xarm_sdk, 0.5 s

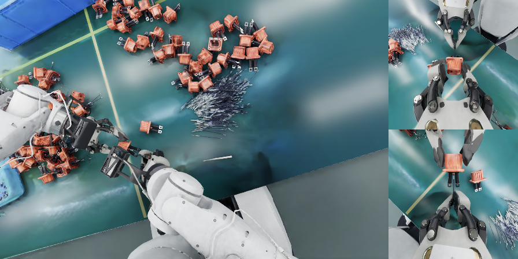R 271 1 70, 49 46 -74, 68 -74 -1, 1. L 325 51 91, -62 -62 -48, -71 71 0, 34. Camera 209 -269 713, 14 17 -98, -32 -93 -21
right.set_servo_cartesian([270.8, 0.6, 70.1, -178.9, -42.4, 41.7])
right.set_gripper_position(4)
left.set_servo_cartesian([325.1, 50.7, 90.6, -179.4, -61.5, -135.3])
left.set_gripper_position(240)

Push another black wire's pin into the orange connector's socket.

right.set_servo_cartesian([276.4, 5.8, 73.7, -179.1, -42.5, 41.9])
right.set_gripper_position(0)
left.set_servo_cartesian([324.5, 50.6, 90.4, -179.5, -61.6, -135.2])
left.set_gripper_position(0)
